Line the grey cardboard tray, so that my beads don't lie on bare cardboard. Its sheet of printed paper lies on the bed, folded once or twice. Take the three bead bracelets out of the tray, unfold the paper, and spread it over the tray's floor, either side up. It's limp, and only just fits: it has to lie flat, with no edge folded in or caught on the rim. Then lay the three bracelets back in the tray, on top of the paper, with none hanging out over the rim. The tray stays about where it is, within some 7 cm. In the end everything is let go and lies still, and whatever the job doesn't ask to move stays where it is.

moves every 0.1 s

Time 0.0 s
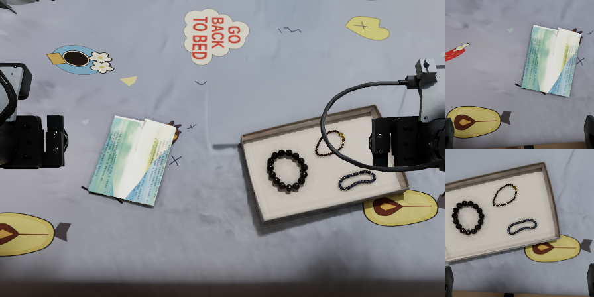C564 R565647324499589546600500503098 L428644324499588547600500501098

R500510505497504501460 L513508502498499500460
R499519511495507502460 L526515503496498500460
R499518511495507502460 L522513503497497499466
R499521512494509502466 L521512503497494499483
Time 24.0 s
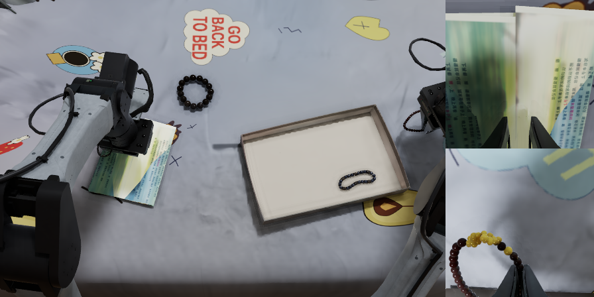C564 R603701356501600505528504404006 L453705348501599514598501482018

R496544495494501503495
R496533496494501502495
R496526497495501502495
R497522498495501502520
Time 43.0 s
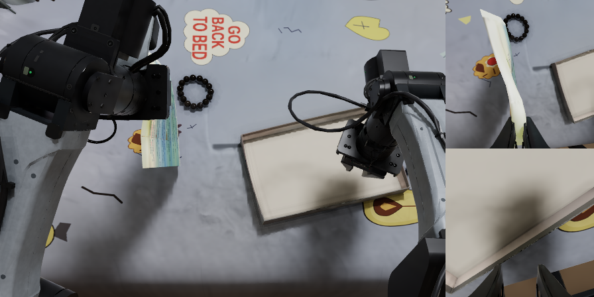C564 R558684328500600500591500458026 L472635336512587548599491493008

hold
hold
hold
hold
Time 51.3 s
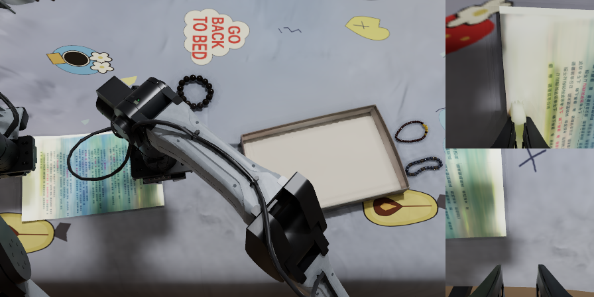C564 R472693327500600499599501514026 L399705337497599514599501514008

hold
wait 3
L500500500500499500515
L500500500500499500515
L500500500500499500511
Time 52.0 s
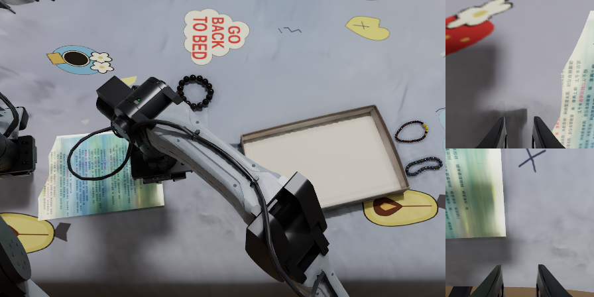C564 R472693327500600499599501514026 L399705337497599514599501514022

hold
R492512498501500500500 L501489492
R484525496503500500500 L502477483
R487526494 L501476484
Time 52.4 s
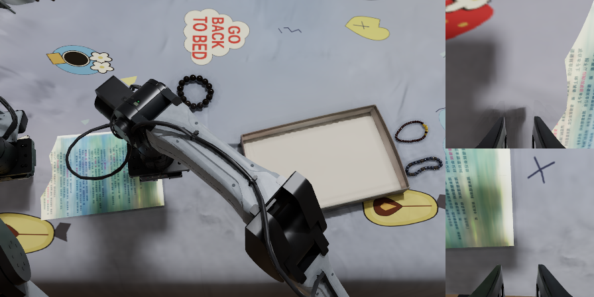C564 R470695328496600501599503513026 L400703334498599512599500515022

R493532488499499496500 L501475478499500501500
R494533490500499496500 L501480473496501501500
R497535490499499495500 L501484469495501501500
R499531490499499495500 L500486473496501502500
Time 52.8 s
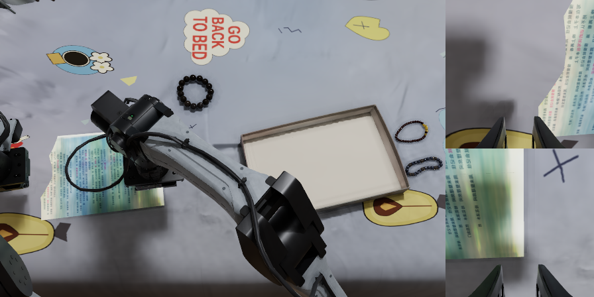C564 R467701327496600502599504513026 L401700327500600507599499516022

R500526491499499495500 L499487480497502503500
R502521492499499495500 L498493485498502503500
R503517492499499495500 L498498487499501503500
R503516493500499495500 L498500487499501503500
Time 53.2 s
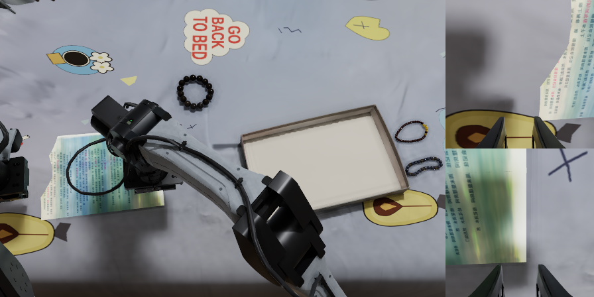C564 R466704327496600502599504512026 L402700321501600502599498516022

R503515493500498495500 L498498489499501503500
R502514493500498495500 L497496492500501503500
R502513493500498495500 L497496493500501503500
R502511494499499496500 L496497492500501504500
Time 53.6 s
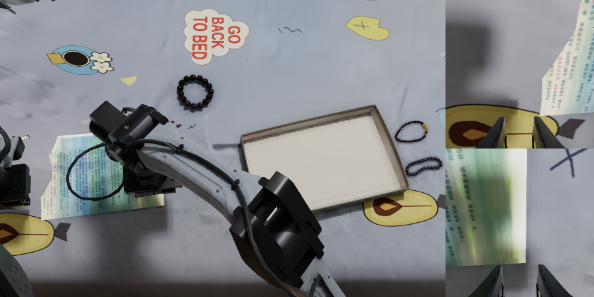C564 R467706325498600502599501514026 L402703318502600500599498516022

R502508497 L496497493501501504500
R502505500 L496494495501501504500
R501502500 L497492497502501504500
L497491499502501504500
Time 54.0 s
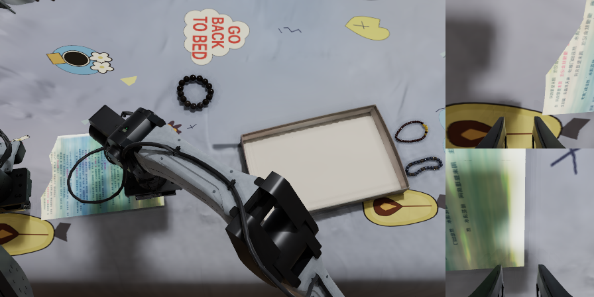C564 R467708325500600502599500514026 L402704317502600499599498516022

L497491499502501504500
L497491499502501503500
L497491499502501503500
L497493499501501503500
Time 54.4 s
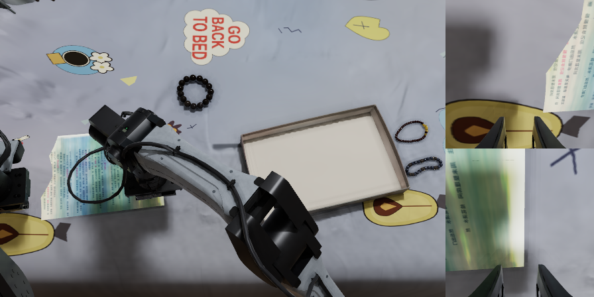C564 R467708325500600501599500514026 L401702317500600500599500515022

L498496499
hold
hold
hold
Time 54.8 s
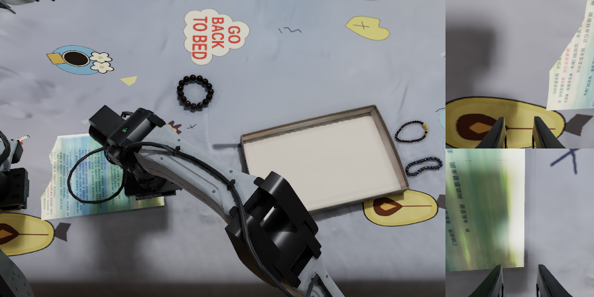C564 R467708325500600501599499514026 L401702316499600500599501515022

hold
R499505500 L501506500
R498509500 L502511500
R497511500 L503514499
R497511500 L503514499
R498510500 L503513499
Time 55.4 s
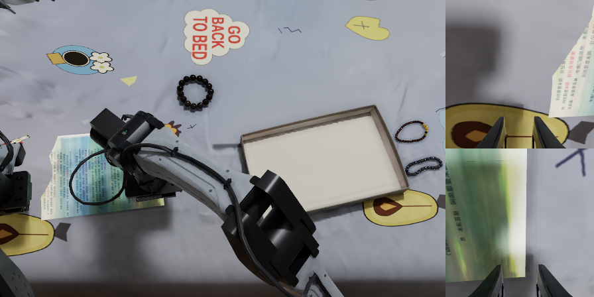C564 R467711325501600501599499513026 L401704316498600501599502515022

R498508499 L503513499
R498506499 L503511499
R498503499 L503511500
R498502500 L502513500
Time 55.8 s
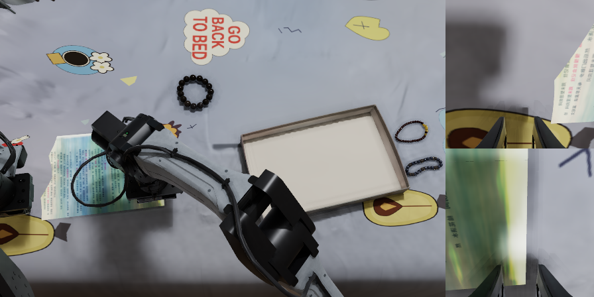C564 R467713325501600501599499513026 L401707316498600502599502515022

R498501500 L503514499
R498501500 L503512499497500498500
R498501500 L503510499497500498500
L503509499497500498500
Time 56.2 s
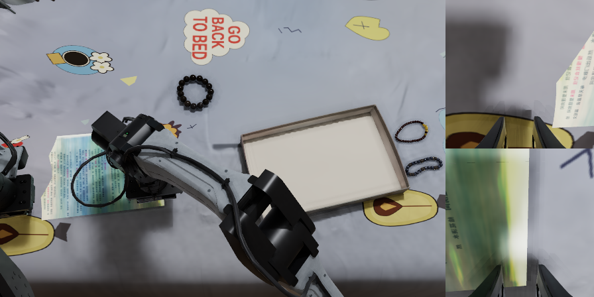C564 R467713325501600501599499513026 L401707316497600502599502515022

L503509499497500498500
L503509499497500498500
L503509499497500498500
L503508500
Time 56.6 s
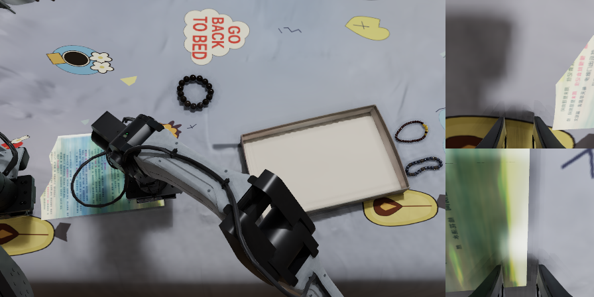C564 R467713325501600501599499513026 L401709316499600500599501515022

L502505500
L501502500
hold
hold
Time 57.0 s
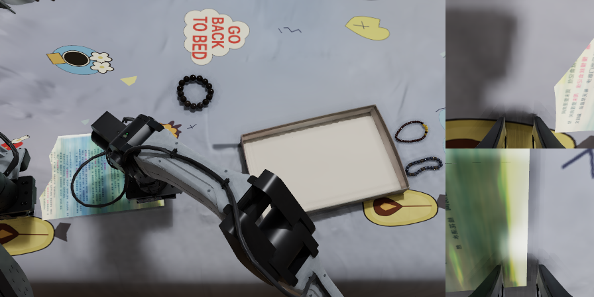C564 R467713325501600501599499513026 L401710316499600500599501515022

hold
hold
hold
hold
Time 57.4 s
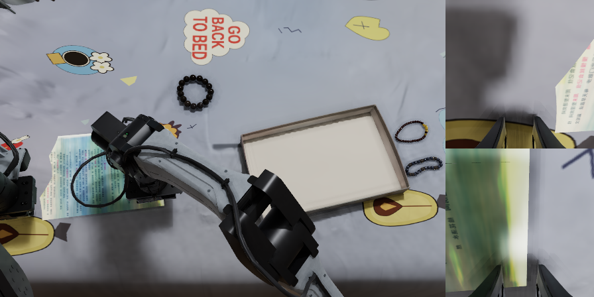C564 R467713325501600501599499513026 L401710316499600499599501515022

hold
hold
hold
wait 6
L498501500
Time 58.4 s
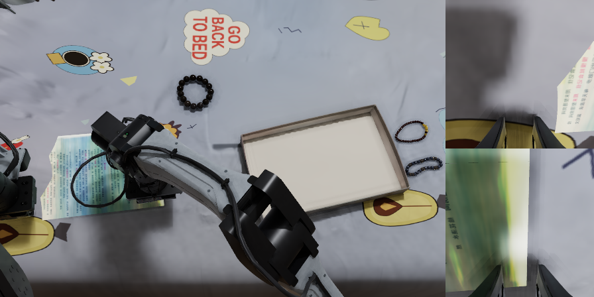C564 R467713325501600501599499513026 L401710316499600499599501515022

R499499499 L496502501
L496501501
R500499500 L497500501
R500499500499500500474 L497499501501501501478
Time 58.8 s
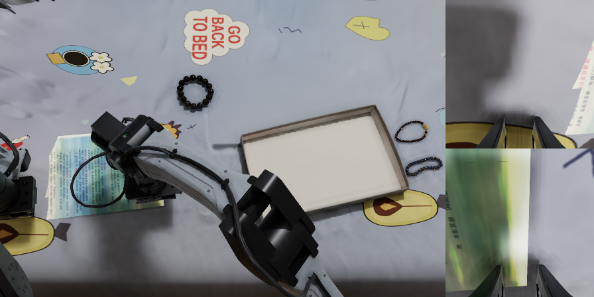C564 R466713325501600501599499514017 L401710316500600499599500515015

R500499500500500500474 L497499501501500501478
R501499502500500500492 L496499500500500501493
R500499502500500500492 L496499500500500501493
R500499501500500500492 L496499500500501501493
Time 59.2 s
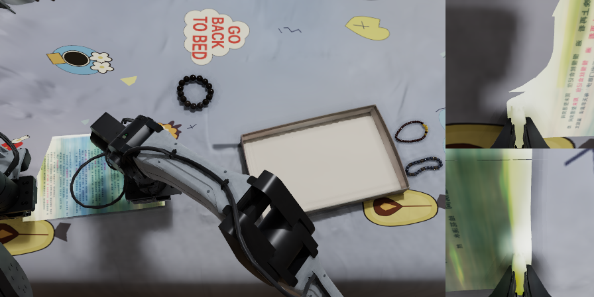C564 R466713325501600501599499514008 L402710316500600499599500515008

L496499500
R499493504502500503492 L497492503503500504493
R498486506504499506492 L498486505505499506493
R498473509509499506492 L499474509510499506493
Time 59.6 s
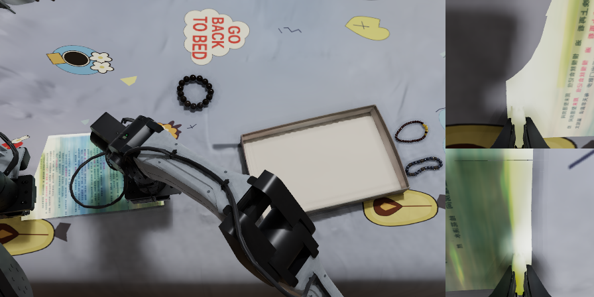C564 R466713325499600502599501514008 L401709317498600501599502515008

R498459512513500505492 L501462512513500505493
R500461511512500503492 L503468510511500503493
R501467510511500502492 L503478508508500502493
R502474509508500501492 L503485507505500500493
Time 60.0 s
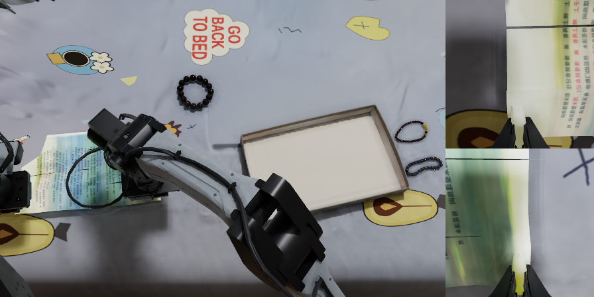C564 R465709326496600507599503515008 L400704318494599508599505515008

R502478508507501501492 L504487506505500500493
R501478508507501502492 L504487506505500500493
R500477508507501502492 L504487506504500500493
R501479506506500502492 L503488505504500500493
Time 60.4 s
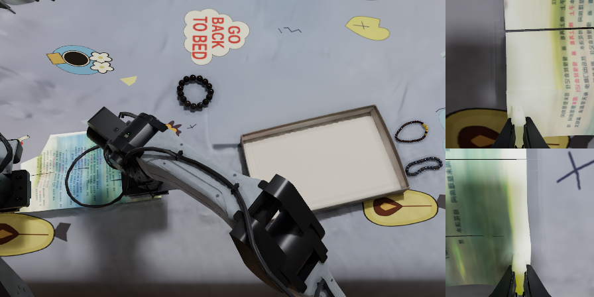C564 R465706327496599510599503515008 L400702318494599510599504515008

R500485505504500502492 L501491505503500501493
R499492503 L500495503
L500498502
hold
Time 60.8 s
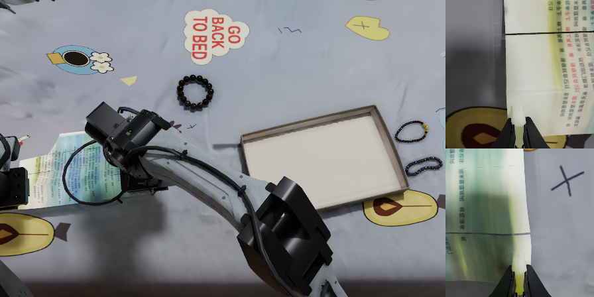C564 R465703328494599514599504514008 L400701319493599512599505516008

R499502500
R500502500
R500502499
R500502499
